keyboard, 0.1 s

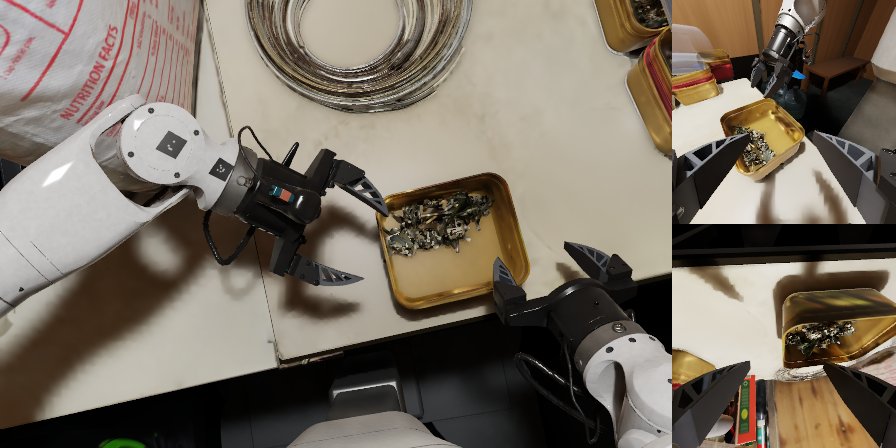R 196 732 54, -24 74 63, -97 -13 -22, 89. L -11 689 65, 80 50 -34, -39 0 -92, 88. Camera 852, -7 99 13, 100 7 0

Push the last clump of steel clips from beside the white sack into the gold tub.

esc
